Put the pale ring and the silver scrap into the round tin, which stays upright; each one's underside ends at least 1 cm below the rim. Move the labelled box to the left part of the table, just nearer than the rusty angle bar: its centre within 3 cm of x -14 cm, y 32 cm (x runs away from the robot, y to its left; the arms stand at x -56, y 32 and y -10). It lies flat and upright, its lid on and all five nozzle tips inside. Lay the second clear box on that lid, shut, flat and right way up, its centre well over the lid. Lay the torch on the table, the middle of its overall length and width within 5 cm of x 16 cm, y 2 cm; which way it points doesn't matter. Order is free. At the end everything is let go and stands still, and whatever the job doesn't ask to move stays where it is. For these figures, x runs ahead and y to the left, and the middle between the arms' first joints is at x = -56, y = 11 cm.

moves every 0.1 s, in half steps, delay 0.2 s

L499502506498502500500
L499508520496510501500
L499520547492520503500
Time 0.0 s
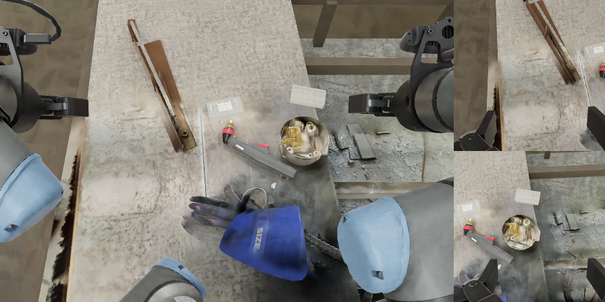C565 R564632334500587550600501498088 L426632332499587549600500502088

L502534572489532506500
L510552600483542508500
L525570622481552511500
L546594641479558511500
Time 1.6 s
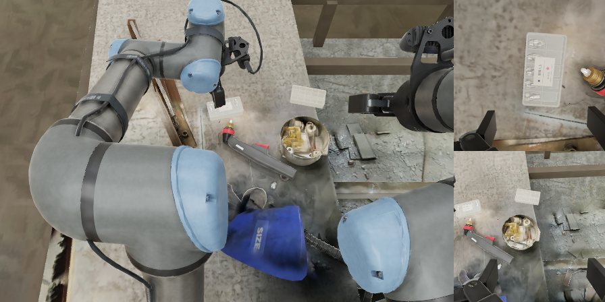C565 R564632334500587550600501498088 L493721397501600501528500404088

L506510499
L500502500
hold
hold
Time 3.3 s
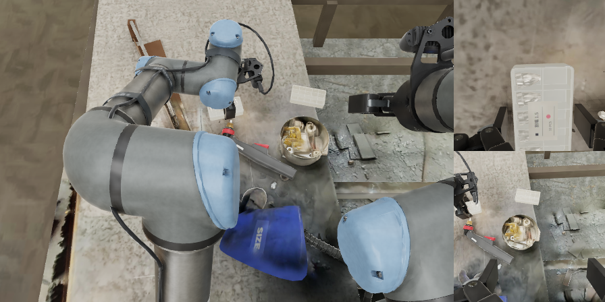C565 R564632334500587550600501498088 L497735397500600500523500403067

L500502500500500500460
L500502500500500500460
L500490500500500500460
L500478500500500500460
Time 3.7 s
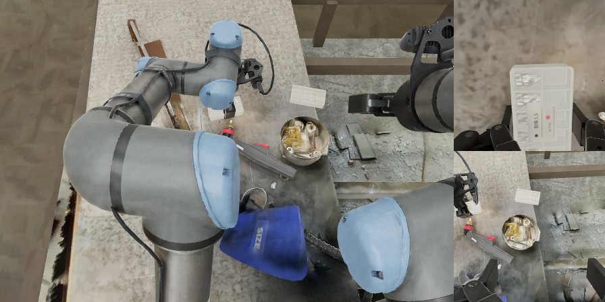C565 R564632334500587550600501498088 L497735397500600500523500403055

L500466500
L500462502
L500462502
L500462500
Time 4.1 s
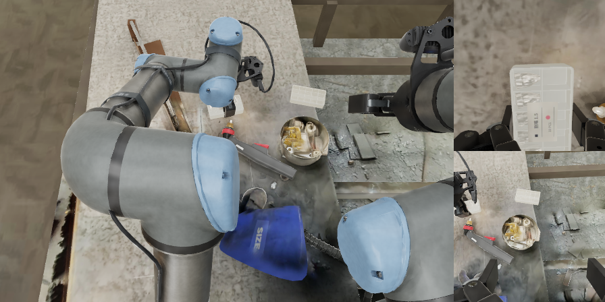C565 R564632334500587550600501498088 L497732396500600500523500403055

L500462502
L500464502
L500474502
L500486500
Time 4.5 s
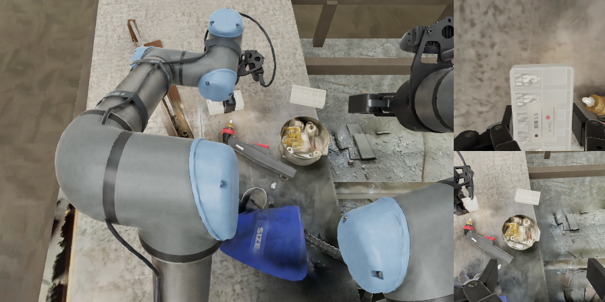C565 R564632334500587550600501498088 L497725396500600500523500403055

L500494500
hold
hold
hold
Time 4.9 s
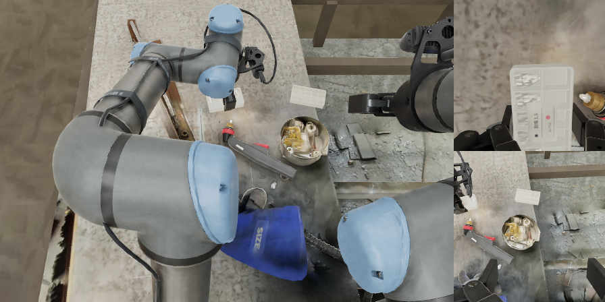C565 R564632334500587550600501498088 L497723396500600500523500403055

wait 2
L491490491
L471466466500502500490
L443436425498506500490
L421414386498508500490
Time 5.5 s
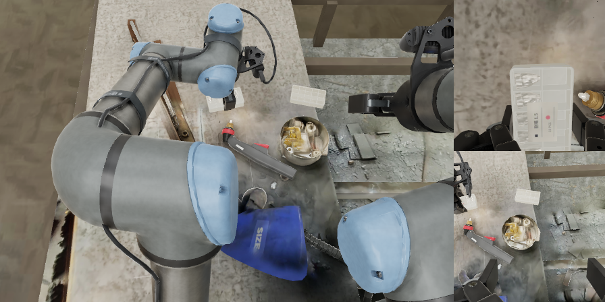C565 R564632334500587550600501498088 L495721395500600500523500403055

L413410359500510500490
L416420346502510500490
L428438349500510500490
L445460372500508500490
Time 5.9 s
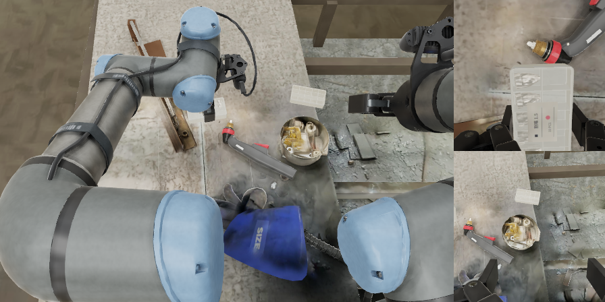C565 R564632334500587550600501498088 L481706372500600500517500401055

L466480414
L484494462
L495500491
hold
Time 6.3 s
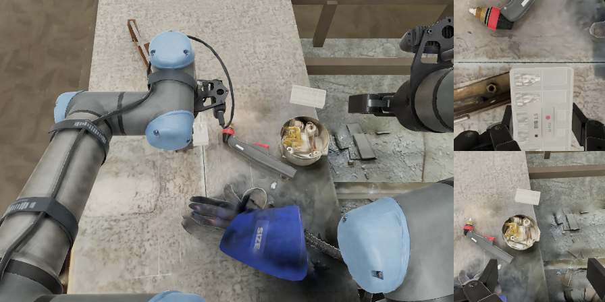C565 R564632334500587550600501498088 L473700354500600500514500401055

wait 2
L479522497500502500490
L428572488500506500490
L370630464500508500490
L341660436498510500490
